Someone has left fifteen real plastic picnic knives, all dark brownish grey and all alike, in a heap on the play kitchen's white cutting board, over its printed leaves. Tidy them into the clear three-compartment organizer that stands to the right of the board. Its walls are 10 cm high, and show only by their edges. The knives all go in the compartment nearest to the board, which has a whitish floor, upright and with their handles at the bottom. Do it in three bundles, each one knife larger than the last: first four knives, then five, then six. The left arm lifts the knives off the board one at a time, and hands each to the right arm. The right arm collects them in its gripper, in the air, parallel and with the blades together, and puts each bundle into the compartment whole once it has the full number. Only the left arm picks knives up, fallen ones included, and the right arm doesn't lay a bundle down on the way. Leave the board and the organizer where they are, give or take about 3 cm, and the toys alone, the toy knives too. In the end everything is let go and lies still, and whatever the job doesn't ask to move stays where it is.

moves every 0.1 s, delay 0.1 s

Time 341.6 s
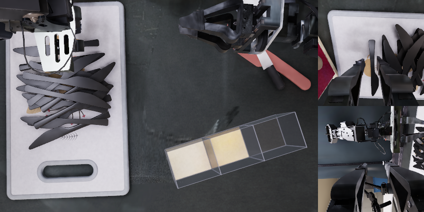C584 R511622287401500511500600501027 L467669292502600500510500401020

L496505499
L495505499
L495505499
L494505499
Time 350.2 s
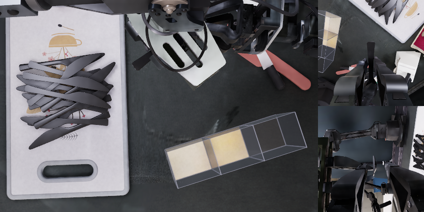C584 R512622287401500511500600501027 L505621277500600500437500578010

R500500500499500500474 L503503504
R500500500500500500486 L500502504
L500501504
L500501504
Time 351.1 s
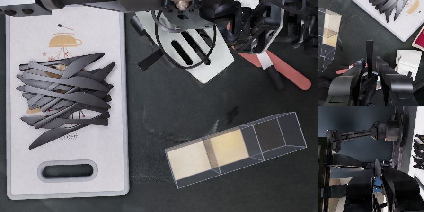C584 R512622287401500511500600500003 L506622278500600500437500578020

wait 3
L497495498
L495490496
L483487492
L472484489
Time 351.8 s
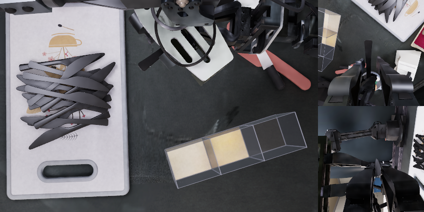C584 R512622287401500511500600500003 L505621278499600500437499577021

L463492495
L462504503
L464512508
L464517507500506500500
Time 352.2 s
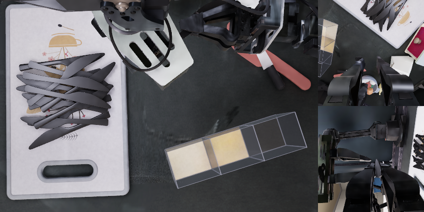C584 R512622287401500511500600501003 L494620277499600500437499578021

L464521505500511500500
L465522503500514500500
L467524498500515500500
L468526495500515500500
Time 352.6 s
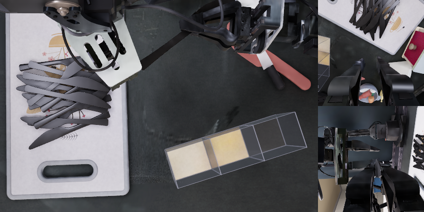C584 R512622287401500511500600501003 L482628278500600500448500585021

L470527492500515500500
L470528489500515500500
L470529487500516500500
L470529486500516500500
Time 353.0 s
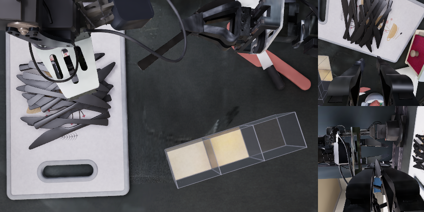C584 R512622287401500511500600501003 L472637277500600501464500593021

L470530486500516501500
L470531487500516501500
L470531487500516501500
L472532488500516501500
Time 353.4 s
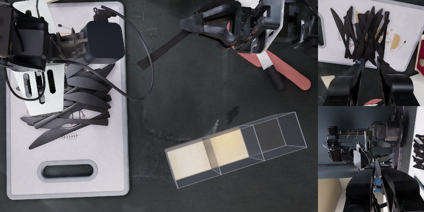C584 R512622287401500511500600501003 L462646272501600501482500598021

L474534489500516501500
L477532490500514501500
L482524493500510501500
L488522494500510501500
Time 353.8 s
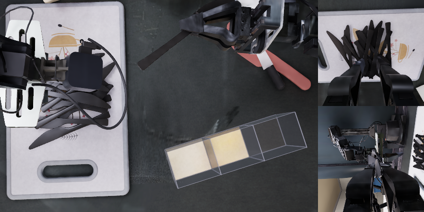C584 R512622287401500511500600501003 L455656269502600501499499600021

L491522496500511502500
L491522496500511502500
L491520497500509503500
L492517497500508503500
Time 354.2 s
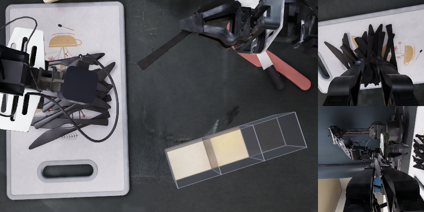C584 R512622287401500511500600501003 L453662268503600501511499599021

L493514497500505503500
L494513497500503502500
L494513498500502502500
L494514498500502503500
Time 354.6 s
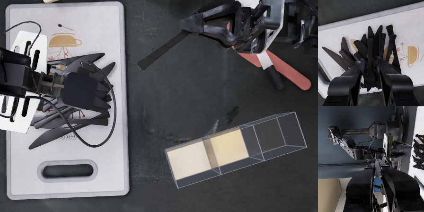C584 R512622287401500511500600501003 L453665268503600500516499599021

L494514498500501503500
L494512498
L494510498
L494507498
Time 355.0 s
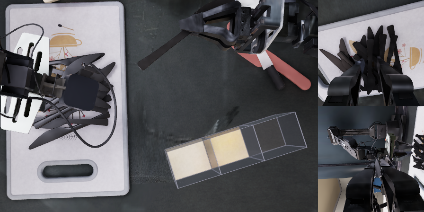C584 R512622287401500511500600501003 L453667268503600500517499599021

L494507498
L494506498
L494506498
L495504499
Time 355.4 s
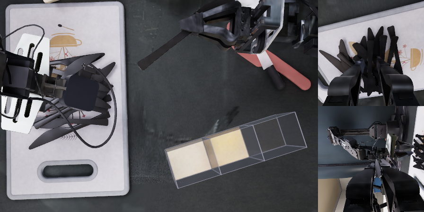C584 R512622287401500511500600501003 L452668268502600500517499599021

L496503499
L498502500
hold
hold
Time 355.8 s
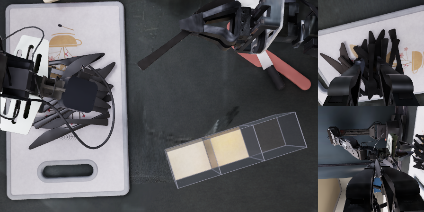C584 R512622287401500511500600501003 L451669268500600501517499599021

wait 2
L501504500
L500510500
L500508500
L500504500
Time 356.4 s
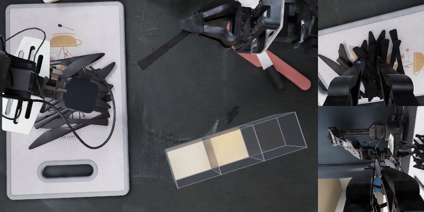C584 R512622287401500511500600501003 L451671268500600501517499599021

L500501500500500500486
L500501500500500500486
L499500500500500500493
hold
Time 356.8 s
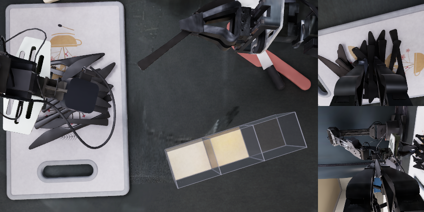C584 R512622287401500511500600501003 L452671268501600501517499598010

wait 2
L500493500
L500486500
L502472500500492500500
L509460501500484498500
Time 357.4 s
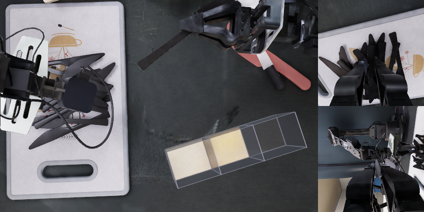C584 R512622287401500511500600501003 L450669268499600501516499599010

L519447503500479498500
L527439506500478497500
L534437511500477497500
L539438514500476497500
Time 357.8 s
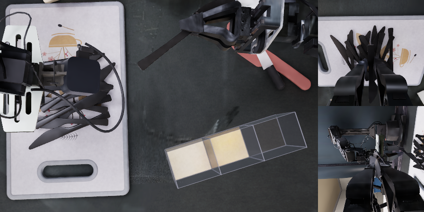C584 R512622287401500511500600501003 L455654268498600500493499600010

L542440516501476498500
L544443518501476498500
L543448517501476498500
L540453517501476498500
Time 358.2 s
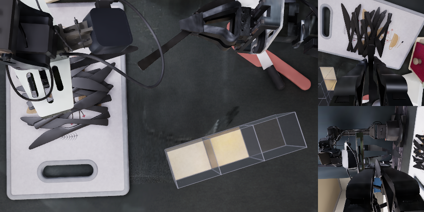C584 R512622287401500511500600501003 L468635272498600500465499594010

L534460515501476498500
L528466514501476497500
L518477510501485497500
L510485508501493497500
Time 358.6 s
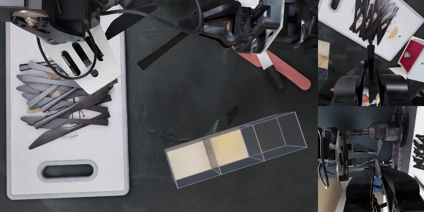C584 R512622287401500511500600501003 L478625276498600500441499581010

L505489506501497498500
L504491506500497498500
L504491506500498497500
L504491505501498497500
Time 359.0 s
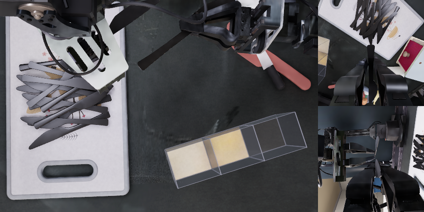C584 R512622287401500511500600501003 L479623277497600500439499579010

L503492504
L501495502
L500496501
L500497501
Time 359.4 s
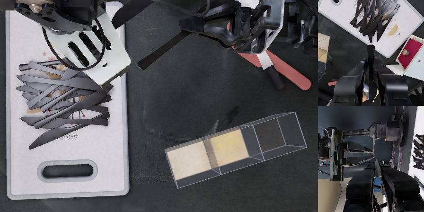C584 R512622287401500511500600501003 L480622278499600501438499578010

L500497501
L500498501
hold
hold
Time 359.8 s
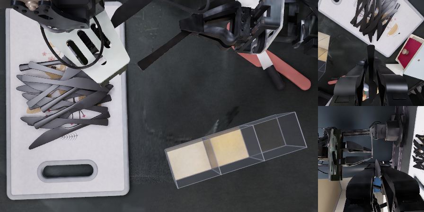C584 R512622287401500511500600501003 L480621278500600501437499578010

hold
hold
R500500500500500500528 L509501500
R500500500500500500528 L517501500
R500500500500500500520 L528503499
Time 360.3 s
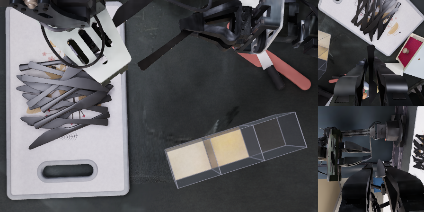C584 R512622287401500511500600501018 L481621278501600501437500578010

L535504499
L539504499
L539504499
L536505499
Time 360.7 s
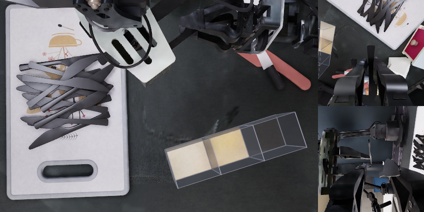C584 R512622287401500511500600501029 L493620278501600501437500578010

L533504499
L524503499
L517503499
R500500500500500500471 L509503499
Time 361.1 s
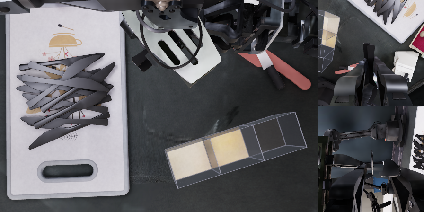C584 R512622287401500511500600501029 L504621278500600501437499577010

R499499500500500500471 L503503499
R500500500500500500484 L501502499
R500501500500500500494
R500501500500500500494
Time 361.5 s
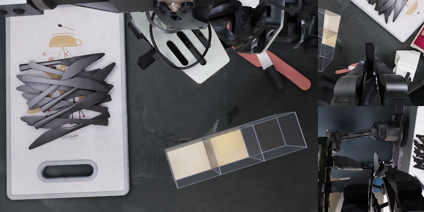C584 R512621287401500511500600501006 L505621278500600501437499577010

R500501500500500500494
L501502499499501500514
L501501499499501500514
L500500499499501500510
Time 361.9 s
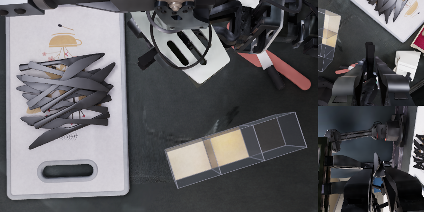C584 R512622287401500511500600501006 L505621278500600500437500578017

hold
hold
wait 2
L498495499
L495489498
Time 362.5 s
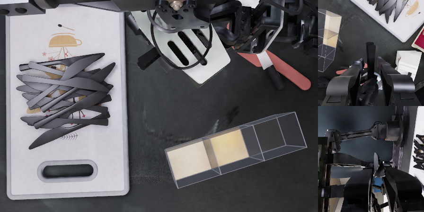C584 R512622287401500511500600501006 L505621278500600500437500578023

L484487494
L473486490
L464495488501505499500
L461507487501510499500
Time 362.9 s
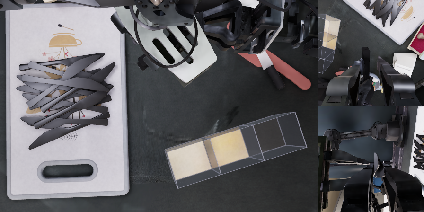C584 R512621287401500511500600501006 L500619277499600500437500578023

L462516487500514500500
L463520491500515500500
L463523494500514500500
L465524494500514500500
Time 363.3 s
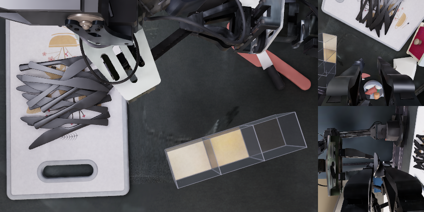C584 R512621287401500511500600501006 L487624275500600500450500587023

L465526495500514500500
L465528495500515500500
L466529496500515500500
L466530497500514501500
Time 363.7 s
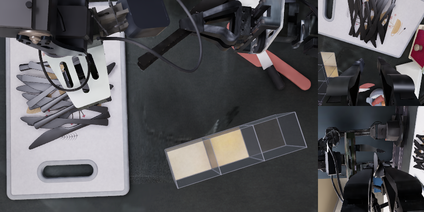C584 R512621287401500511500600501006 L476632274501600500466500594023

L466531497500514501500
L466530497500514501500
L466531498500515501500
L466532497500515501500
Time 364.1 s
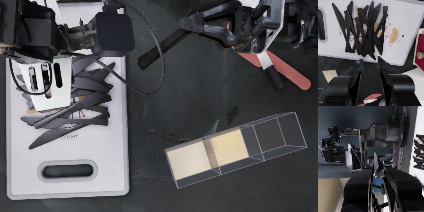C584 R512621287401500511500600501006 L466641274501600500482500598023

L466531498500514501500
L468534497500514502500
L470536497500514502500
L473534497500513502500
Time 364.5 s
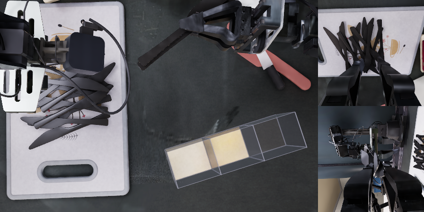C584 R512621287401500511500600501006 L456651274501600501500499600023

L479525497500510501500
L485523497500505502500
L488523497500502502500
L489523498
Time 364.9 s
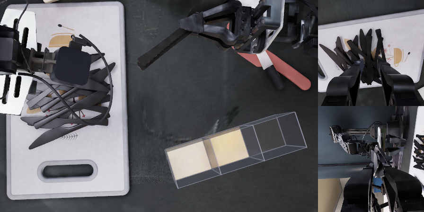C584 R512621287401500511500600501006 L451659274502600501509499600023

L489522497500501503500
L490519497500501503500
L491515497500501503500
L491514497500501503500
